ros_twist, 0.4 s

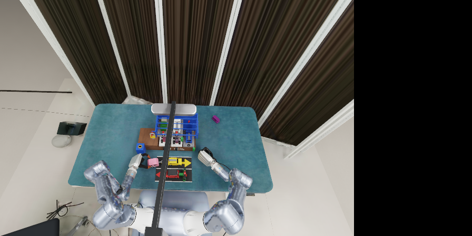R 467 -221 62, 67 -23 -71, 33 94 1, 30, tips -22 97 108, -39 121 132, -34 77 77, -48 82 64, -65 80 58. L 364 177 57, 18 -79 -59, 98 21 0, 54, tips -4 91 126, 11 134 149, 13 82 72, 32 78 72, 49 80 66. Camera -93 -35 1273, 56 3 -82, 5 -100 0

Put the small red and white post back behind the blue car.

right_twist: {linear: {x: 0.025, y: -0.010, z: -0.026}, angular: {x: 0.00, y: 0.00, z: 0.00}}
right_gripper: {position: 0.029}
right_thumb: {thumb_x: 0.000, thumb_y: 0.000, thumb_z: 0.000}
right_index: {index_x: 0.000, index_y: 0.000, index_z: 0.000}
right_middle: {middle_x: 0.000, middle_y: 0.000, middle_z: 0.000}
right_ring: {ring_x: 0.000, ring_y: 0.000, ring_z: 0.000}
right_little: {little_x: 0.000, little_y: 0.000, little_z: 0.000}
left_twist: {linear: {x: 0.000, y: 0.000, z: 0.000}, angular: {x: 0.00, y: 0.00, z: 0.00}}
left_gripper: {position: 0.061}
left_thumb: {thumb_x: 0.000, thumb_y: 0.000, thumb_z: 0.000}
left_index: {index_x: 0.000, index_y: 0.000, index_z: 0.000}
left_middle: {middle_x: 0.000, middle_y: 0.000, middle_z: 0.000}
left_ring: {ring_x: 0.000, ring_y: 0.000, ring_z: 0.000}
left_little: {little_x: 0.000, little_y: 0.000, little_z: 0.000}
